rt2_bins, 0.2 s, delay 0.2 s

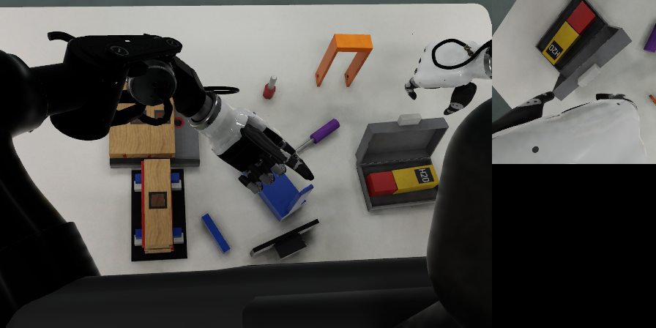R 433 -287 157, -22 -14 -96, 61 76 -25, 54, tips -36 108 224, -28 177 203, -40 120 159, -60 125 150, -80 130 142. L 253 -11 259, -52 -84 13, 34 -35 -88, 56, tips 36 109 226, 29 180 206, 41 123 159, 61 128 151, 82 134 144. Camera 5 181 879, 39 -16 -91, -6 -99 14

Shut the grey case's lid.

0 127 129 114 128 128 128 97 128 128 128 128 128 128 128 128 128 128 128 128 128 128 128 128 128 128 128 128 128 87 128 128 128 128 128 128 128 128 128 128 128 128 128 128 128
